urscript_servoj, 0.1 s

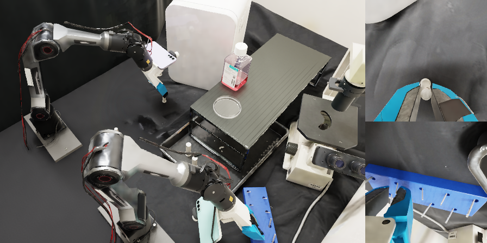R joints -40 79 -35 -26 21 -23, 233 -537 42, 31 -45 -84, 67 73 -14, 15. L joints -27 107 -83 8 53 111, 415 74 49, 33 -5 -94, -14 -99 1, 12. Camera -108 -562 904, 44 44 -79, 71 -71 0
servoj([-0.7043, 1.3788, -0.6073, -0.4474, 0.3593, -0.4062]) # right
rq_move(227) # right
servoj([-0.4740, 1.8677, -1.4427, 0.1451, 0.9197, 1.9309]) # left
rq_move(233) # left

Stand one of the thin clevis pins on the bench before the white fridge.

rq_move(229) # right
servoj([-0.4705, 1.8733, -1.4550, 0.1577, 0.9184, 1.9272]) # left
rq_move(255) # left
